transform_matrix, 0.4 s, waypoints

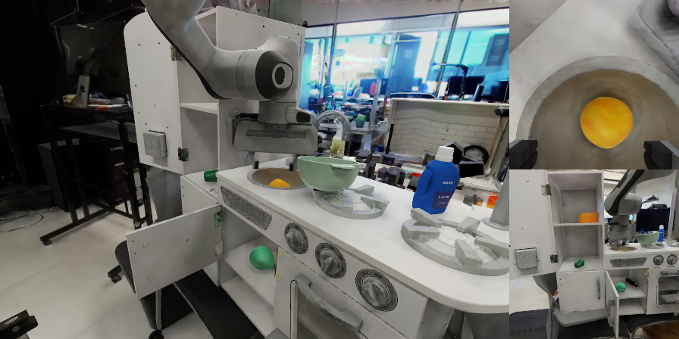R 763 34 294, -1 0 -100, 52 -85 0, 78. Camera 245 -278 484, 77 55 -32, 59 -81 3
matrix: 0.854 0.520 -0.007 0.763 0.520 -0.854 -0.005 0.034 -0.008 0.000 -1.000 0.294; gripper: 0.078

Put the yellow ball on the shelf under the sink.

matrix: 0.861 0.508 -0.006 0.771 0.508 -0.861 -0.002 0.019 -0.006 -0.001 -1.000 0.298
